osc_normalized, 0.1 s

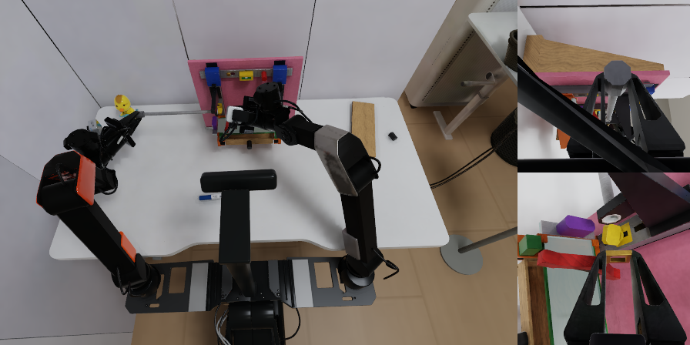R 426 37 181, 55 76 -35, 70 -19 69, 19. L 431 325 176, 86 -51 1, -1 1 100, 19. Camera -147 -32 806, 49 -1 -87, -5 -100 -1

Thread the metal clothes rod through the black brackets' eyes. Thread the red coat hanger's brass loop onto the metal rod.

[0.000, 0.000, 0.000, 0.000, 0.000, 0.000, 0.87, -0.002, -0.013, 0.000, 0.000, 0.000, 0.000, 0.88]
